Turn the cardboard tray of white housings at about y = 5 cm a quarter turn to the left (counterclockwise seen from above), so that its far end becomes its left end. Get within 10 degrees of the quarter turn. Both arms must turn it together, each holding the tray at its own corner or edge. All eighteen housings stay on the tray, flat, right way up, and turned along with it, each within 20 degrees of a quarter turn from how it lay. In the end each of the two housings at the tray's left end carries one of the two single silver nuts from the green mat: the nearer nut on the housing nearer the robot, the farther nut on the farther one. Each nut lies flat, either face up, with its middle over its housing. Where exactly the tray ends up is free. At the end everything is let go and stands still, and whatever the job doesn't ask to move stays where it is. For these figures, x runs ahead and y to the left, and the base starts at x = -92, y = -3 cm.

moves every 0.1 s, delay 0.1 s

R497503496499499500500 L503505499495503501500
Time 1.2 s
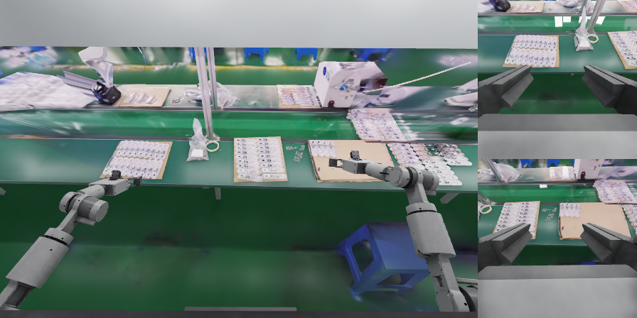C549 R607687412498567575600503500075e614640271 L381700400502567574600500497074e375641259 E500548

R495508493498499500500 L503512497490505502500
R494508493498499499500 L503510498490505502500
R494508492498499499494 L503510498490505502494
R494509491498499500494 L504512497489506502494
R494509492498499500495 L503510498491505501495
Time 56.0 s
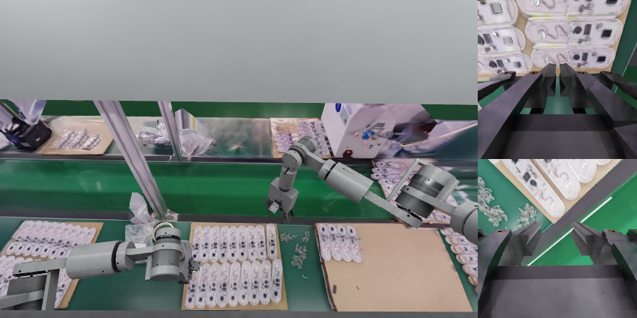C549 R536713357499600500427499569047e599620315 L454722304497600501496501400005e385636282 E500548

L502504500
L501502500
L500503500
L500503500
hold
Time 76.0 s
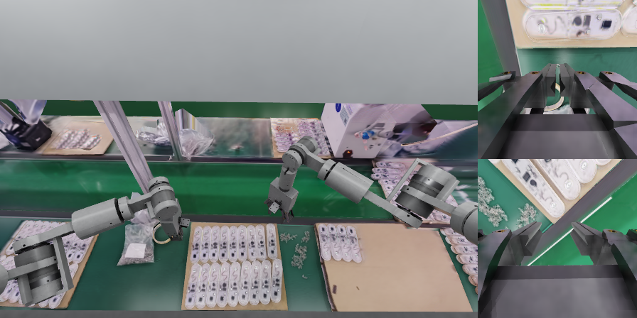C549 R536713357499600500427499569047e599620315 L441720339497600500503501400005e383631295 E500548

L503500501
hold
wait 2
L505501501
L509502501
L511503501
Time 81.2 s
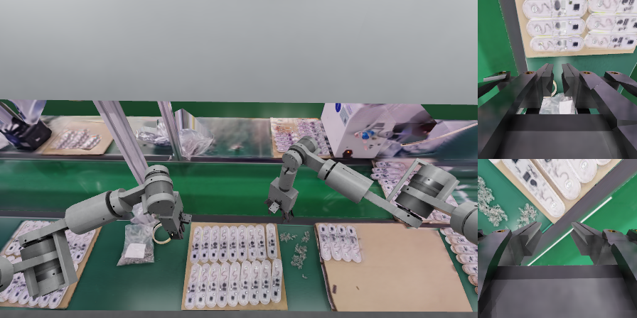C549 R536713357499600500427499569047e599620315 L446701334497600501499501400013e385629298 E500548

hold
hold
hold
hold
hold
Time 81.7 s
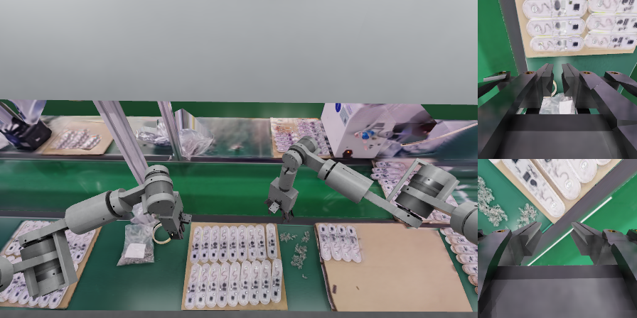C549 R536713357499600500427499569047e599620315 L446701334497600501499501400013e385629298 E500548

done
